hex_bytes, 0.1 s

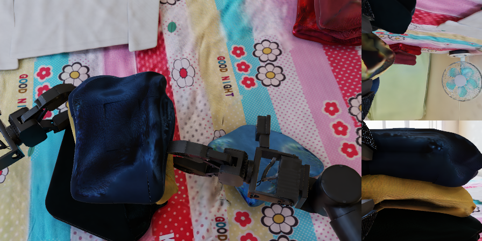R -23 674 249, -96 11 27, 11 99 -2, 53. L -239 689 398, 78 8 62, 6 -100 5, 60. Camera 819, 0 90 44, 100 0 0

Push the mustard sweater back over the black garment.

7FB8028018008008005D3800800800800800800AF1
